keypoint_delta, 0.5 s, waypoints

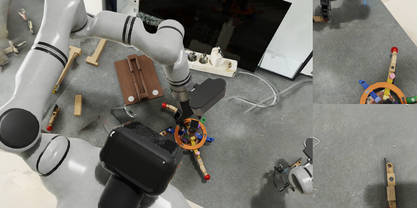R 417 969 136, 22 96 15, 55 0 -83, 32. L 102 807 278, 24 95 -19, -81 8 -58, 47. Camera 1013, 0 93 38, 100 0 0

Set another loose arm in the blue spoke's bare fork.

R551513536499499503504499496 L501500502496500499504498504
